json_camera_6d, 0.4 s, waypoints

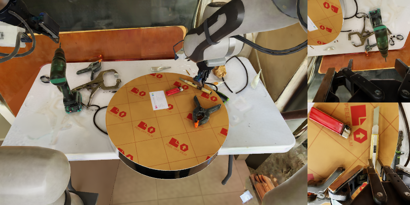R 205 -72 860, 1 67 75, 60 -60 53, 14. L -315 -177 559, 6 21 98, -100 -5 7, 88. Camera 694, -1 -66 -75
{"right": {"position": [0.205, -0.072, 0.860], "rotation": [-0.802, -0.438, 0.406, 0.597, -0.604, 0.528], "gripper": 0.014}, "left": {"position": [-0.315, -0.177, 0.559], "rotation": [-0.060, 0.977, -0.203, -0.997, -0.047, 0.067], "gripper": 0.088}}

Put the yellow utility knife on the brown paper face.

{"right": {"position": [0.209, -0.087, 0.842], "rotation": [-0.799, -0.442, 0.407, 0.601, -0.599, 0.529], "gripper": 0.030}, "left": {"position": [-0.315, -0.177, 0.559], "rotation": [-0.060, 0.977, -0.203, -0.997, -0.047, 0.067], "gripper": 0.088}}
